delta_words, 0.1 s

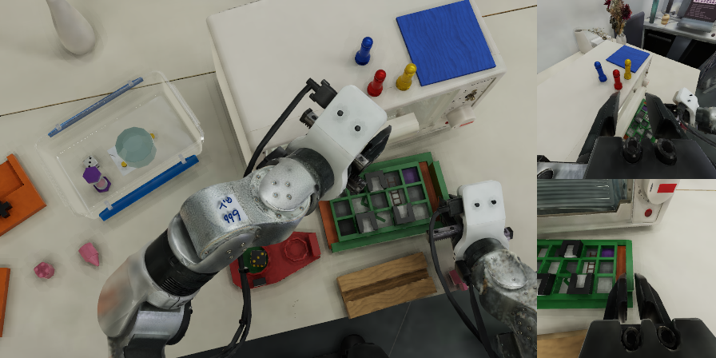R 241 793 177, -16 63 76, 98 0 21, 9. L 108 590 220, 62 46 64, 72 0 -70, 31. Camera 819, 0 97 26, 100 0 0

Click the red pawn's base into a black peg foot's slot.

R right 0 tipaway 0 close 9 L left 4 up 4 away 17 tipaway 2 ccw 2 tipright 2 close 1
